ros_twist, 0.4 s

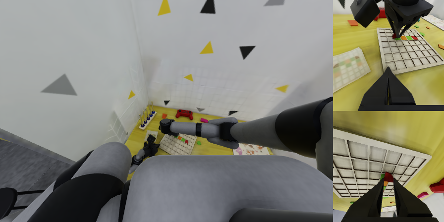R 423 -10 29, 5 -24 -97, 96 -24 11, 23. L 339 116 21, 59 -64 -49, -67 -73 14, 0. Base. Camera 63 61 651, 69 0 -72, 0 -100 0

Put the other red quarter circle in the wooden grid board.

right_twist: {linear: {x: 0.029, y: 0.005, z: 0.007}, angular: {x: -0.01, y: -0.09, z: -0.06}}
right_gripper: {position: 0.018}
left_twist: {linear: {x: 0.000, y: 0.000, z: 0.000}, angular: {x: 0.00, y: 0.00, z: 0.00}}
left_gripper: {position: 0.000}
cmd_vel: {linear: {x: 0.000, y: 0.000}, angular: {z: 0.000}}
